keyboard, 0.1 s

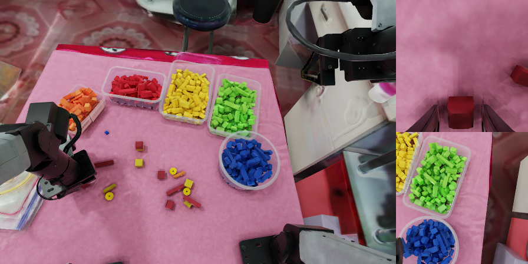R 256 247 253, -6 88 48, 99 0 13, 98. L -239 543 119, 0 100 -1, 83 0 55, 35. Camera 560, 8 89 45, 100 -9 0

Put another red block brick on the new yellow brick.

L> x2
